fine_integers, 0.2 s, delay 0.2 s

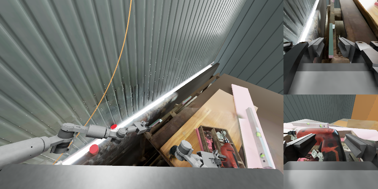R 248 -562 144, -7 -96 -28, -99 10 -9, 72. L 567 -69 57, 50 -58 -64, -76 -65 1, 39. Base. Camera 102 1 906, 72 0 -69, 1 -100 1
24778,-56175,14441,12973,-15316,10717,7244,56668,-6886,5674,23291,-10653,10817,3862,0,0,0

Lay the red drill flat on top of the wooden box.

24773,-55827,16607,12966,-15287,10717,7384,56669,-6883,5676,23294,-10646,10804,4018,0,0,-2
